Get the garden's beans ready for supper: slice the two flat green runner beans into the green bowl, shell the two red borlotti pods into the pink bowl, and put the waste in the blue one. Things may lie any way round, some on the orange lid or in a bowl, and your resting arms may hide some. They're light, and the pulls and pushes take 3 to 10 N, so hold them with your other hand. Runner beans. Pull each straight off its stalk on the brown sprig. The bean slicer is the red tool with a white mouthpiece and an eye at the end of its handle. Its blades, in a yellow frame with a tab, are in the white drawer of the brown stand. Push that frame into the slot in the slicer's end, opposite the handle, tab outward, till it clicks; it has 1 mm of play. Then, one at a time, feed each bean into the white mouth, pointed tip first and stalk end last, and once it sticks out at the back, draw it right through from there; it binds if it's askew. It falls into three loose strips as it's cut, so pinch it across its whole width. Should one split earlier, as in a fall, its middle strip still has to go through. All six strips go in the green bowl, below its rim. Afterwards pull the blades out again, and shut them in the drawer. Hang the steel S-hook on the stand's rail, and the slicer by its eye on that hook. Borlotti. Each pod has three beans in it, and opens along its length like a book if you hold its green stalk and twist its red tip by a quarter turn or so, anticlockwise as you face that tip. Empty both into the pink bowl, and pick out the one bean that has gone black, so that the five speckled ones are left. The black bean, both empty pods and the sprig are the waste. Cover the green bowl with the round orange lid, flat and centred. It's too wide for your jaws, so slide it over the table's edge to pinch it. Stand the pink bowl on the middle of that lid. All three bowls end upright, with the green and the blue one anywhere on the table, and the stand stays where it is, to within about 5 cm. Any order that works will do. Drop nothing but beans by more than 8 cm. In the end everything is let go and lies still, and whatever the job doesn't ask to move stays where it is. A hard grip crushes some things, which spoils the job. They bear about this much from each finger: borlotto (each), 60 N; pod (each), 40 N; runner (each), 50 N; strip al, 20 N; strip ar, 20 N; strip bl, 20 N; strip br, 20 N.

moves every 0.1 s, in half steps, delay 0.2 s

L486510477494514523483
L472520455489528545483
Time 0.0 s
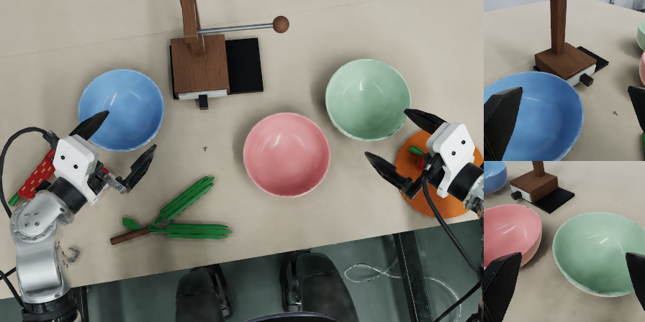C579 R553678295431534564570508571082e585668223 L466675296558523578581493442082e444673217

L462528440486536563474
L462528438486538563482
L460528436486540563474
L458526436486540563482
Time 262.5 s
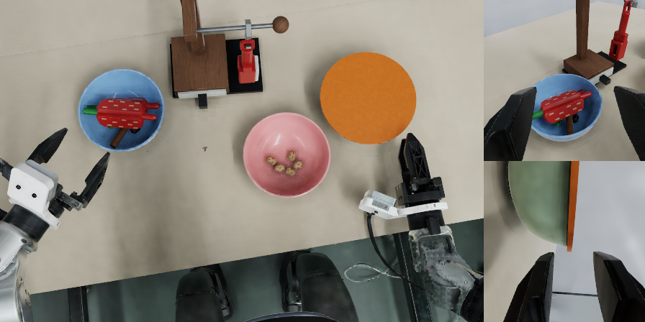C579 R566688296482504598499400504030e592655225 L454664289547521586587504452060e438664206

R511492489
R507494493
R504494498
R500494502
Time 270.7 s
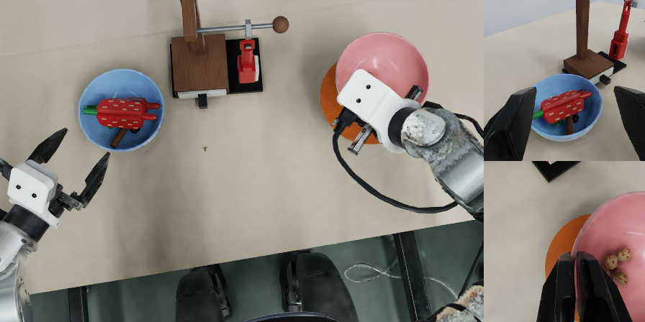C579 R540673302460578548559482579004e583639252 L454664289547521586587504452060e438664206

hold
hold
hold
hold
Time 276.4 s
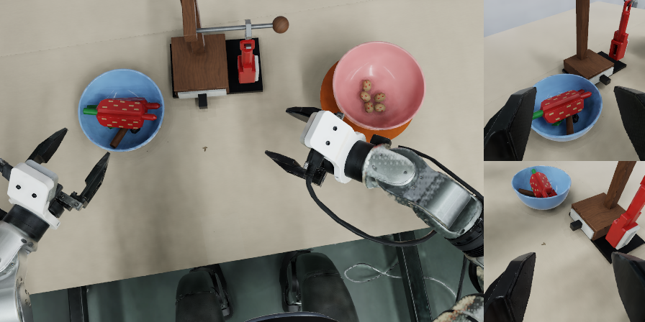C579 R514671293420541543546498589059e584654247 L454664289546521586587504452060e438664206

hold
hold
hold
hold
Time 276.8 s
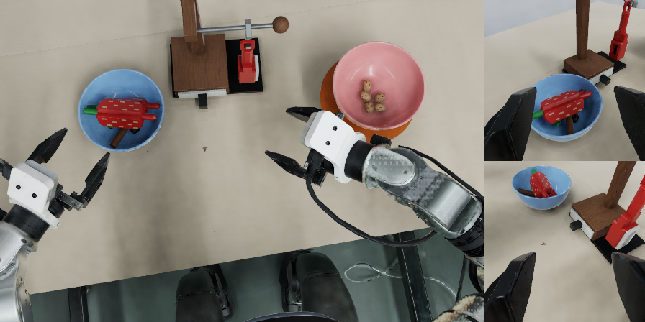C579 R514671293420541543546498589059e584654247 L454664289546521586587504452060e438664206

done
